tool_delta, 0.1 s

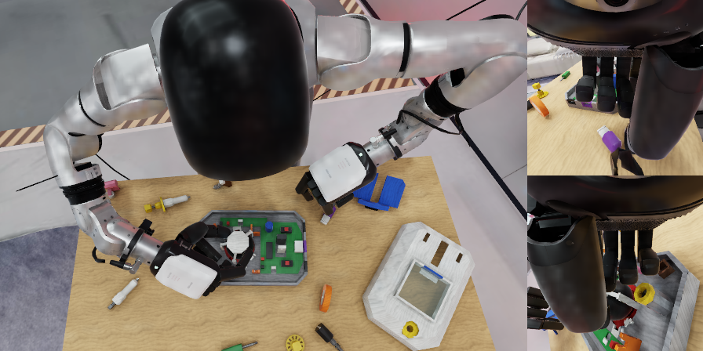R -56 660 135, 61 51 61, 70 1 -71, 44, tips 5 82 206, -10 178 199, -14 78 131, -32 80 122, -51 87 115. L 131 675 244, -4 97 25, 97 -2 24, 36, tips -57 -92 194, -71 -175 185, -50 -79 119, -66 -79 108, -83 -84 96. Camera 895, 0 92 40, 100 0 0

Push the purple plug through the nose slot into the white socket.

R500500500500500500476t500500500i500500500m500500500r500500500 L507504503509502480510r500500500l500500500
